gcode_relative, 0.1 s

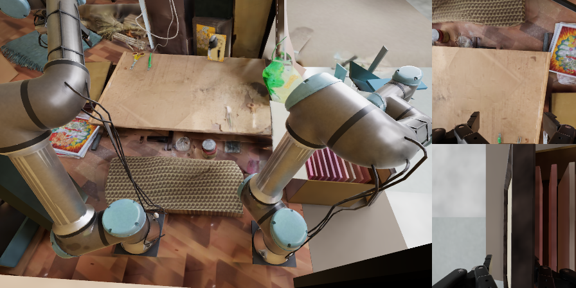R 425 -700 188, 0 -28 -96, 0 96 -28, 54. L 621 568 383, 20 -22 -96, -5 97 -23, 88. Camera -197 -24 924, 57 1 -82, 6 -100 3

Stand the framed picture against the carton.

T1 G91 G1 X0.0 Y2.5 Z7.7 A0.0 B0.0 C0.0 S70.4
